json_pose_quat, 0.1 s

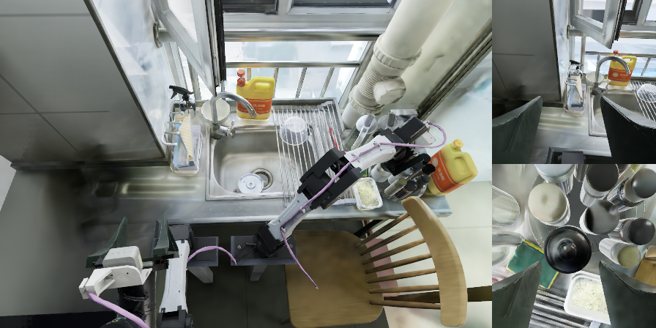R 257 -586 133, 23 -62 -75, -93 -36 1, 70. L -38 131 459, 98 9 18, 10 -100 0, 70. Camera -193 -47 962, 48 -3 -88, -3 -100 2
{"right": {"position": [0.257, -0.586, 0.133], "rotation": [0.204, 0.772, -0.529, 0.288], "gripper": 0.070}, "left": {"position": [-0.038, 0.131, 0.459], "rotation": [0.037, -0.639, -0.031, -0.768], "gripper": 0.070}}

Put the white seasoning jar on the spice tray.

{"right": {"position": [0.249, -0.580, 0.201], "rotation": [0.230, 0.761, -0.483, 0.368], "gripper": 0.069}, "left": {"position": [-0.037, 0.131, 0.459], "rotation": [0.036, -0.640, -0.031, -0.767], "gripper": 0.071}}
